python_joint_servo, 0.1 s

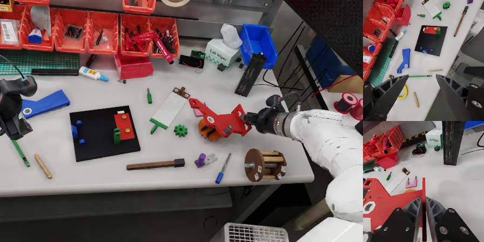R joints 44 -47 -89 -69 135 19 38, 599 -362 90, 60 42 -68, 24 -91 -34, 6. L joints 82 72 -85 -114 -101 23 -44, 408 246 244, 40 -11 -91, -79 -55 -28, 57. Camera -15 -8 858, 60 -15 -79, 0 -98 18
right.servo_j([0.769, -0.812, -1.557, -1.200, 2.360, 0.326, 0.669])
right.gripper.move(0.006)
left.servo_j([1.439, 1.261, -1.489, -1.989, -1.756, 0.403, -0.761])
left.gripper.move(0.057)

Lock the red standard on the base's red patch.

right.servo_j([0.769, -0.811, -1.533, -1.226, 2.370, 0.335, 0.712])
right.gripper.move(0.000)
left.servo_j([1.430, 1.271, -1.530, -2.028, -1.732, 0.365, -0.722])
left.gripper.move(0.050)
